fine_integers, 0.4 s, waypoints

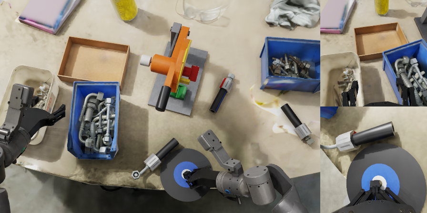R 300 -67 13, 22 63 -74, 58 -70 -42, 0. L 466 308 153, 77 -26 -58, -30 -95 3, 72. Camera 118 9 1100, 34 0 -94, 0 -100 0
30006,-6653,1350,-23921,-6739,-5526,0,46645,30754,15323,26267,-3764,13497,7240

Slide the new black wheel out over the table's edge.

28967,-5886,1132,-23945,-6758,-5369,0,46645,30754,15323,26267,-3764,13497,7240
